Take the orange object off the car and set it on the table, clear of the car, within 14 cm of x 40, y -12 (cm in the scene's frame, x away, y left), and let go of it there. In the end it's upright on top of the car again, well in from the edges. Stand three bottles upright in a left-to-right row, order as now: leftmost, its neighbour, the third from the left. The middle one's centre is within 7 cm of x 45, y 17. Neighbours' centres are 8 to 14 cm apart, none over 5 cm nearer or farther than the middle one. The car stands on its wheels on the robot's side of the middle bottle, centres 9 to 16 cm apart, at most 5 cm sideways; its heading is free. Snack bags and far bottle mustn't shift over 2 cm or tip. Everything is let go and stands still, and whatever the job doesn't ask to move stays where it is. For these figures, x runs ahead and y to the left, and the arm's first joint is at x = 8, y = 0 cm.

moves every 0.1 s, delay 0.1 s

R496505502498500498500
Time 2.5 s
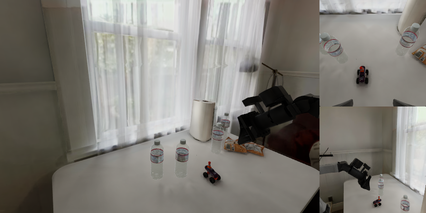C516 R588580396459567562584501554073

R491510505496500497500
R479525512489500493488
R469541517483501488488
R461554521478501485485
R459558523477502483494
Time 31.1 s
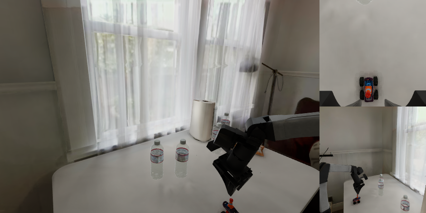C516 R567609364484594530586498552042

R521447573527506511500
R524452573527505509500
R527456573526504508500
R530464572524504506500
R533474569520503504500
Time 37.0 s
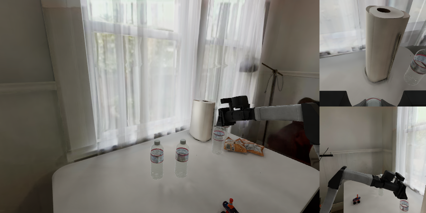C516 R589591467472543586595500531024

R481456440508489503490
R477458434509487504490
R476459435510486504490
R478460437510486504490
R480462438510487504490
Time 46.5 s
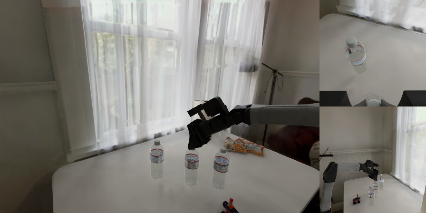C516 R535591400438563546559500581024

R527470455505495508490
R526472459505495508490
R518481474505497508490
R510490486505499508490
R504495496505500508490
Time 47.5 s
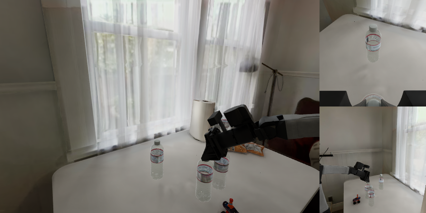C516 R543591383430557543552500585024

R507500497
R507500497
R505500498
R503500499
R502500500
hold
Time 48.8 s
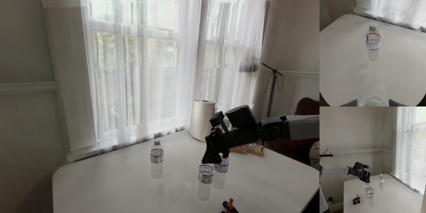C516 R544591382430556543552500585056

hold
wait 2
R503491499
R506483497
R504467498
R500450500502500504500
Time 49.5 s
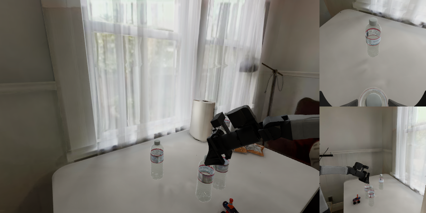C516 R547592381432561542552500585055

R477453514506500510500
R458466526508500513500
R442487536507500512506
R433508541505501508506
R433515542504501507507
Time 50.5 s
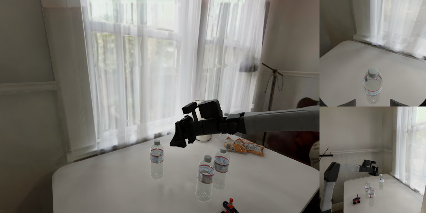C516 R514583401421538549552500585062

R492500508
R492501507
R493501507
R493501507
R495502506
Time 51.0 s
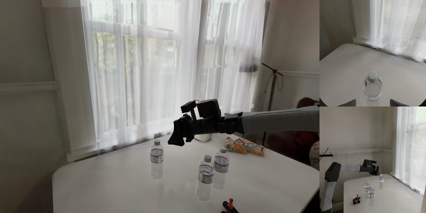C516 R513582402421536549553500585062

R497502504
R498501502
R499499501
R500498501
hold
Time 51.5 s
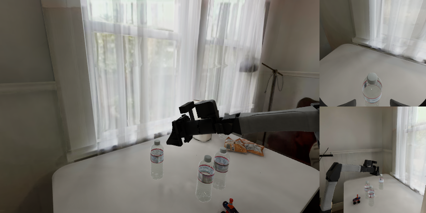C516 R512582403421536550553500585062

hold
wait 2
R494503503
R489505506
R479511511
R472517515
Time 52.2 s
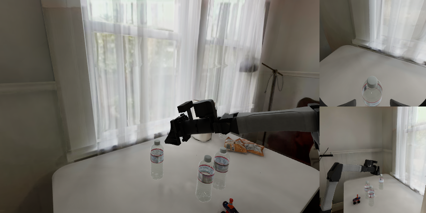C516 R509582405421535550553500585062

R468521518499499499495
R468522518499499499495
R475517514499499499495
R481513509
R490507504
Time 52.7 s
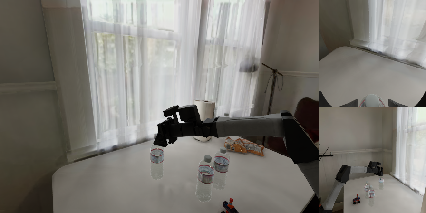C516 R496590413421535550553500585055

R495503501
R499503498
R500504498
R500505498
R500506498
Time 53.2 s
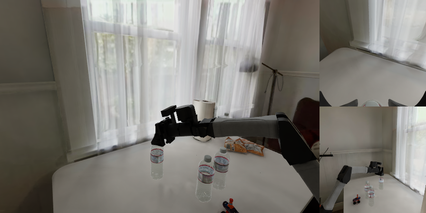C516 R494589414420534550553500585055

R500505498
R500504499
R500503499
R500503499
R500502499
hold
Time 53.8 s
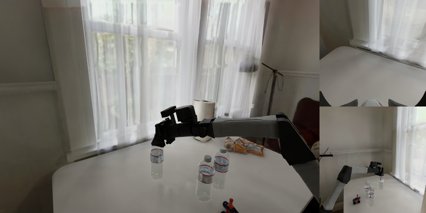C516 R495590414421535550553500585055

hold
hold
R500500499500500500460
R500500499500500500460
R500501500500500500460
R501501501500500500476
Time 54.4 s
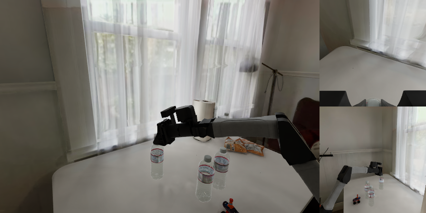C516 R494591413420535549553500585025

R501501501500500500477
R500501500500500500477
R500492499
R500483500
R504468494
R506453489501499502490
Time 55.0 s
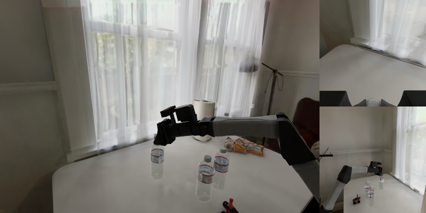C516 R495591413421539548552500585024

R515455475502497504490
R522456460504495506490
R530459446504493506490
R531461439503491506490
R530461440504491507490
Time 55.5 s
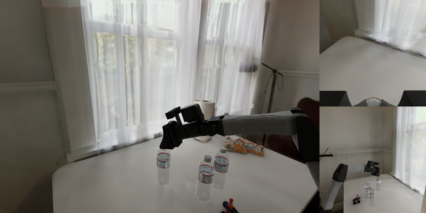C516 R503591402422544544549500587024

R531462443504491508490
R532464445504492508490
R532465445504492508490
R530466447503492508490
R529467449503492508490
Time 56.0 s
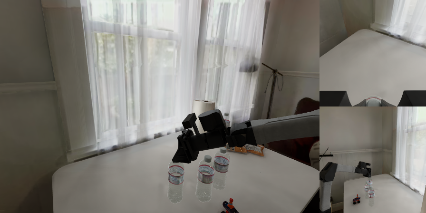C516 R515591378418545535539500592024

R521477466503495508490
R513487481504498509490
R507493493503500508490
R506499497502500506490
R506499496502500503490
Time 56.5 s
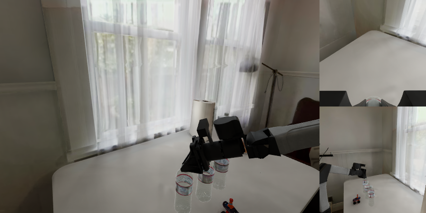C516 R520591368414540530533500594024

R506499496
R507499497
R506499496
R506499496
R506499496
R505499497
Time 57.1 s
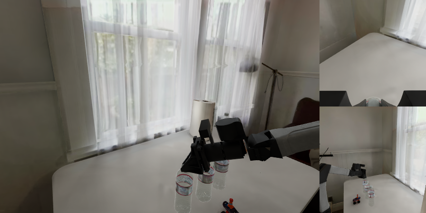C516 R520591368413538531533500594024

R504499498
R502499499
hold
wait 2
R501499500500500500531
R501499500500500500531
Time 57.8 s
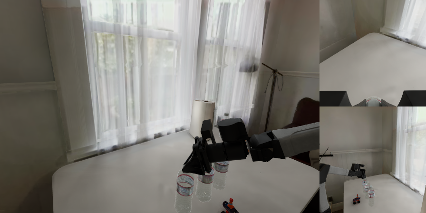C516 R521591367413538531533500594025

R500499500500500500528
R499497501500500501508
R499496501
R499496501
R499496502
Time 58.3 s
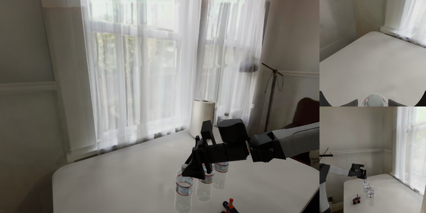C516 R521591366413539531533500594055

R499496502
R507491499
R514485496
R531473491500500501515
R544466487500501501515
R540470488500501501513
R529476491
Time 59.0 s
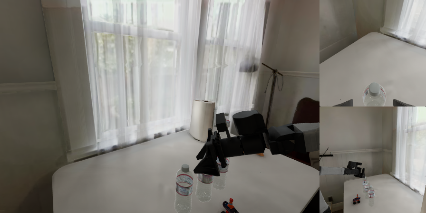C516 R532581363413538531533500594072

R514494496
R505506499
R500510501
R500510501
R499509501
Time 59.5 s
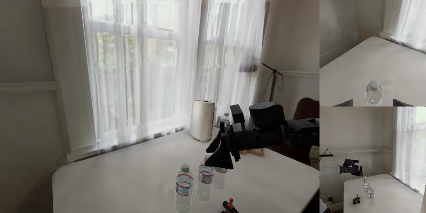C516 R538575361412536531533500594073

R499508501
R499507501
R499506501
R500504501
R500502501
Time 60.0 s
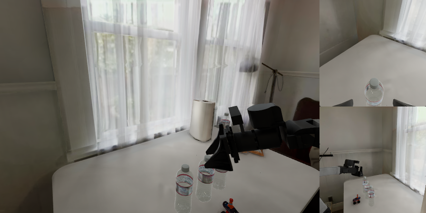C516 R537577361412537531533500594073

hold
hold
hold
hold
hold
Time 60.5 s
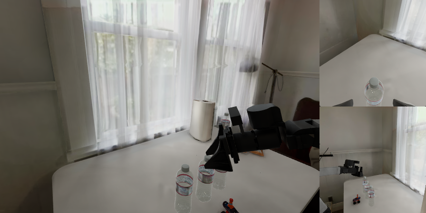C516 R538577361413538531533500594073

hold
hold
hold
hold
hold
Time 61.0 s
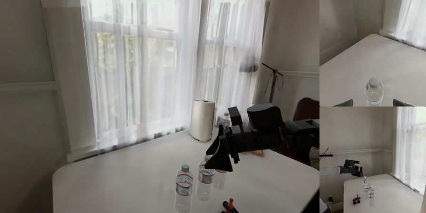C516 R538578361413538531533500594073

hold
hold
hold
hold
hold
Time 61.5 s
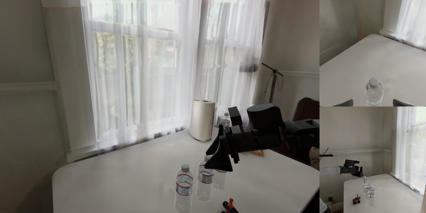C516 R538578361413538531533500594073

done
